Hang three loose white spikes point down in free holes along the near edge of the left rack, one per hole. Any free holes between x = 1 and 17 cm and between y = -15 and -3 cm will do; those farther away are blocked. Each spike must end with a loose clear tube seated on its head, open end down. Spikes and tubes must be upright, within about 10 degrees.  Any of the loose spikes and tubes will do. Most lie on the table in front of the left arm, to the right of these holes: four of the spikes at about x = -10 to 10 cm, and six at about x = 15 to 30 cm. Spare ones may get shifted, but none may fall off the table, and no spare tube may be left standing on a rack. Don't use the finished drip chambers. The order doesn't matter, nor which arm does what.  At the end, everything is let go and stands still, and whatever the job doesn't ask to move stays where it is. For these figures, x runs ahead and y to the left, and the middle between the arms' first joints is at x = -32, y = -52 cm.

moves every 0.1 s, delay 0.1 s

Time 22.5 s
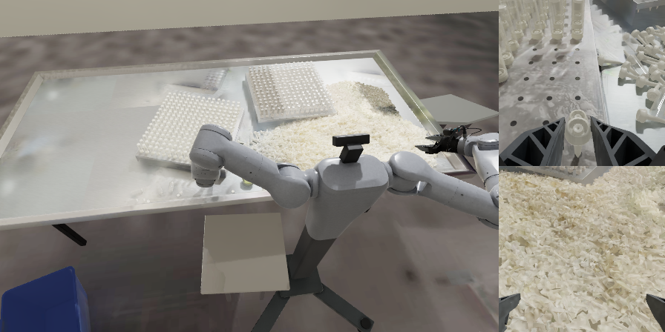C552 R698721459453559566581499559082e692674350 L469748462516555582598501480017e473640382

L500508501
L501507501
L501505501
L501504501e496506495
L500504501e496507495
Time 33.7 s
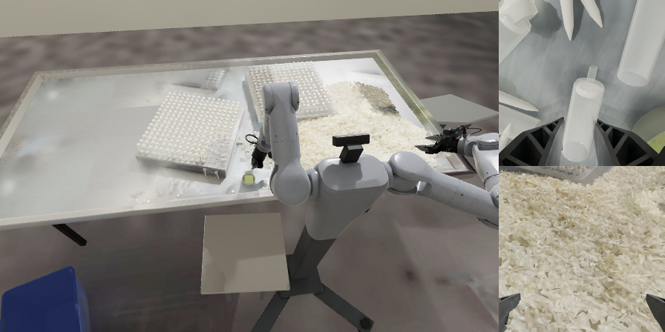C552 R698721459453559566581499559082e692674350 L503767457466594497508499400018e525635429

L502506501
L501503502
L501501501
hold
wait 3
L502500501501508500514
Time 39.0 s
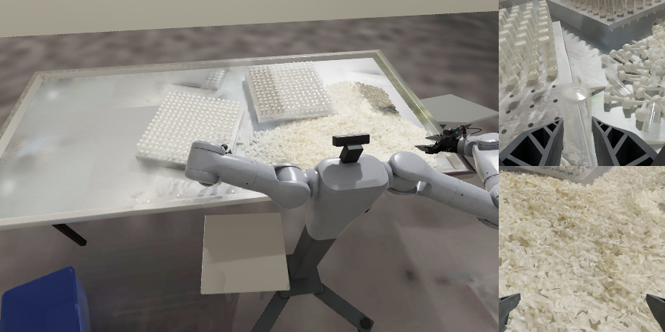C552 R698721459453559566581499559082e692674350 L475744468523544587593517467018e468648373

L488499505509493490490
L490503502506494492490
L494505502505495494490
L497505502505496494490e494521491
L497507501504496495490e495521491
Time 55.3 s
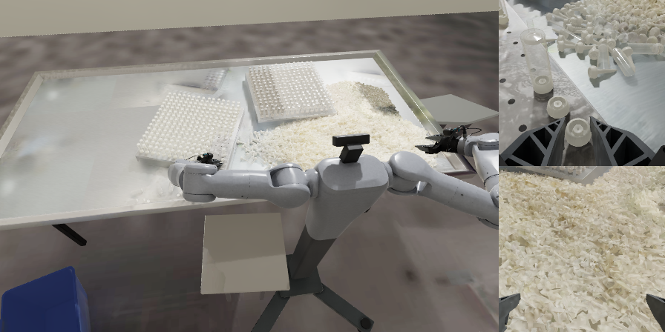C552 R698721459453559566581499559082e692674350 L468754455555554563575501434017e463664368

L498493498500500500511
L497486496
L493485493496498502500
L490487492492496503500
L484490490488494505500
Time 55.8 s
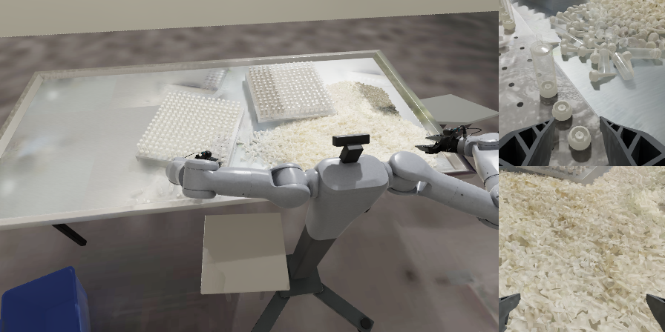C552 R698721459453559566581499559082e692674350 L467750454554555563576500435029e464660368

L479493489485492506500
L473496487484491506500
L470497486485492506500
L468499486485492506500
L467501487485492506500
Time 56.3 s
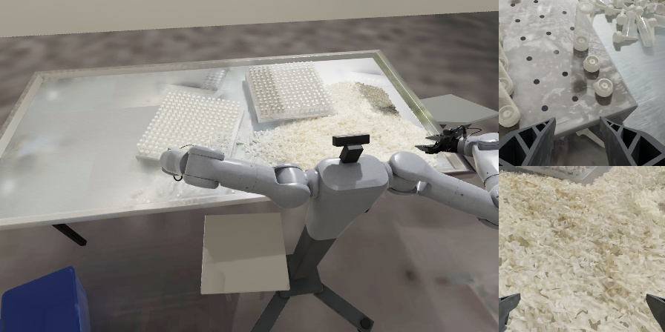C552 R698721459453559566581499559082e692674350 L455748447540575553585492447029e468648370

L467502487485492506500
L467502487484491506500
L467502487484491506500
L467503487485492506500
L467504487485492505500
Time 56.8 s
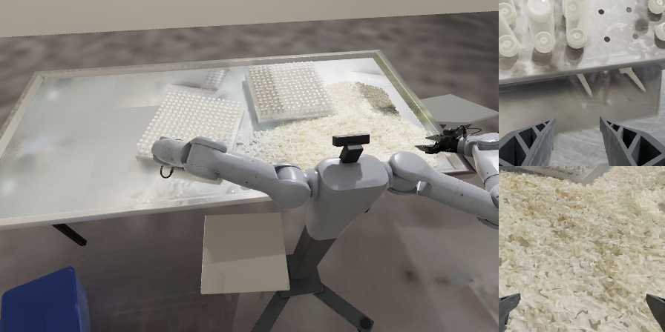C552 R698721459453559566581499559082e692674350 L436749440523592532593489466029e469646377

L467504487484492505500
L467505487484491506500
L468506487484491506500
L470507487485492506500
L473508489487494505500
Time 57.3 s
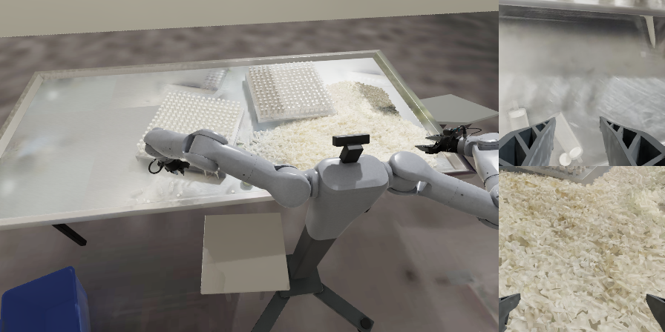C552 R698721459453559566581499559082e692674350 L420752433510599508598491485029e469651388

L480507491490495504500
L484507493490495504500
L488508494491495503500
L490508496492496503500
L492506496493497502500
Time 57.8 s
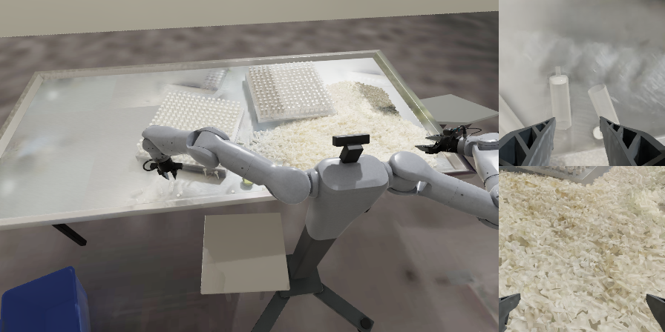C552 R698721459453559566581499559082e692674350 L411755429504600491600496496029e469660399

L496503499496499501500
L498504499497499501500
L499505499497498501500
L499505500496498501500
L499504500497498501500
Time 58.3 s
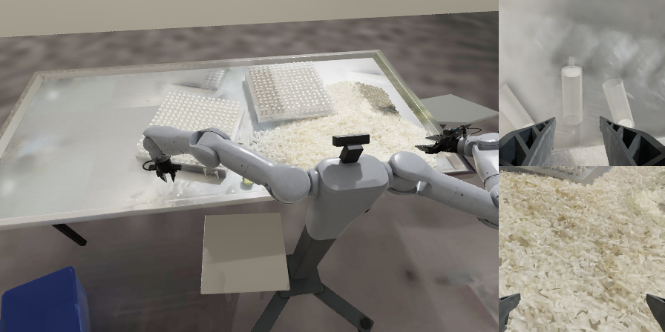C552 R698721459453559566581499559082e692674350 L408757427502599484600498499029e470665403

L499505500497499502500
L499505499497498501500
L500503501
hold
hold
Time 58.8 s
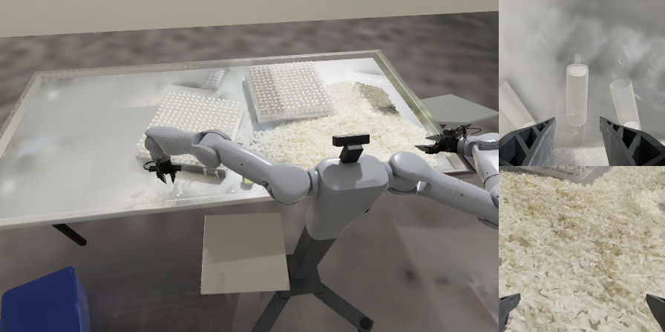C552 R698721459453559566581499559082e692674350 L408760427501598479600500502029e470669406

L501499502
L501499502
hold
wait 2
L500507499500501500500
L499513499
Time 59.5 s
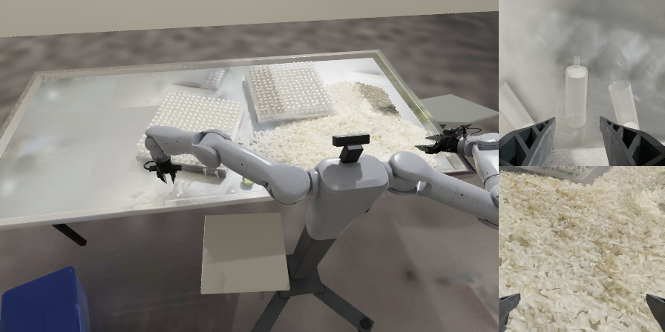C552 R698721459453559566581499559082e692674350 L408760427501598479600500502029e470670406

L498515497499502500500
L498510497
L499507497
L500507499
L500507499
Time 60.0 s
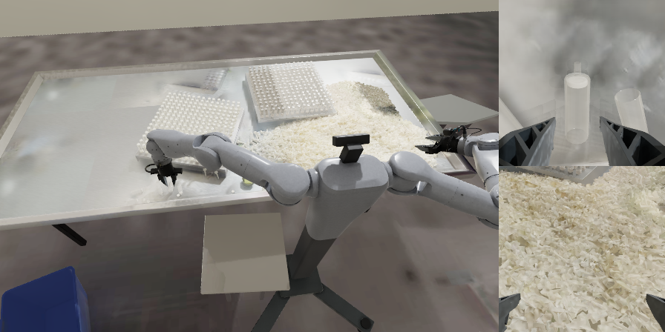C552 R698721459453559566581499559082e692674350 L408765427501598479600500501029e470674407

L499506498
L498504499
L499505499
L499505498e498501497
L499505498
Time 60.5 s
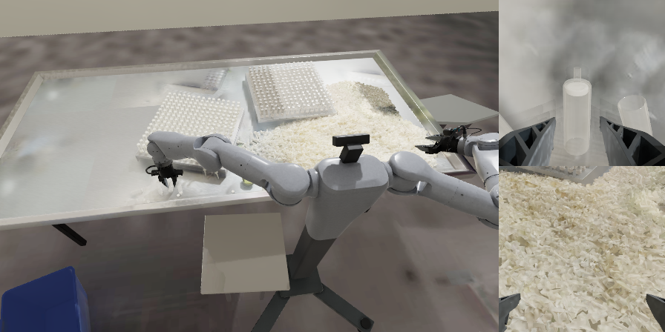C552 R698721459453559566581499559082e692674350 L408768426500598479600500501029e470676407

L500503499
L499501498
hold
hold
hold
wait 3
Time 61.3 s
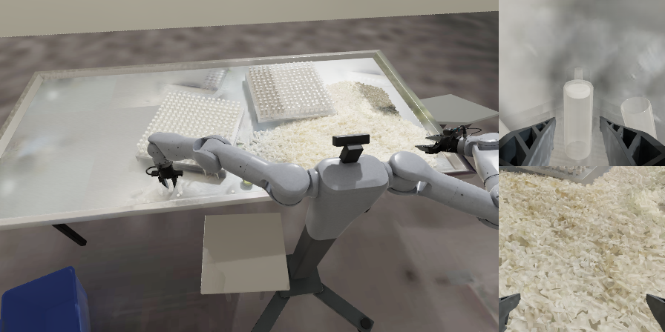C552 R698721459453559566581499559082e692674350 L407769426500598479600500500029e470677406

hold
L500500500501500500479
L500500500500500500479
L500500500500500500489
L500500501500500501492
L500500501500500500492
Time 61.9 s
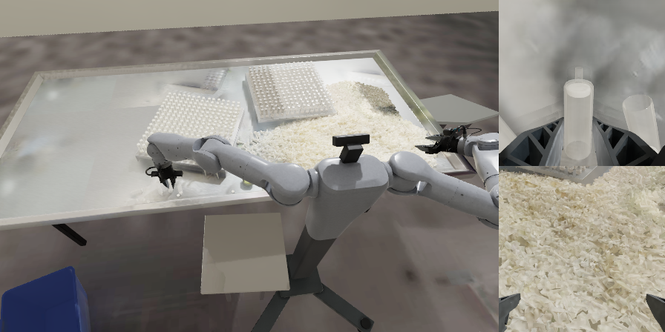C552 R698721459453559566581499559082e692674350 L407769426500598479600500501018e470677406

L501500500500500500492
hold
hold
hold
hold
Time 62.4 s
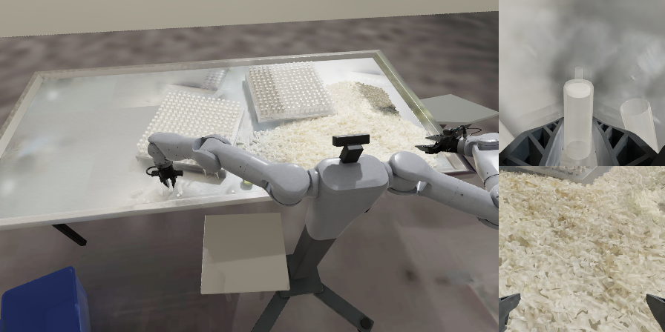C552 R698721459453559566581499559082e692674350 L408769426500598479600500500018e470676406

L499492500
L500484501
L502482504505501499490
L504483505510501499490
L510483506515501498490
L516482510518501497490
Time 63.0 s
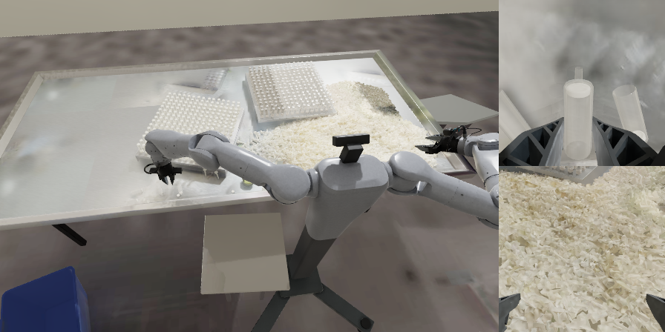C552 R698721459453559566581499559082e692674350 L408762427500599487600500499018e468666400

L523481514520501497490
L527481516520502497490
L531483517521502497490
L531484517520502497490e504482455
L532486515519502497490
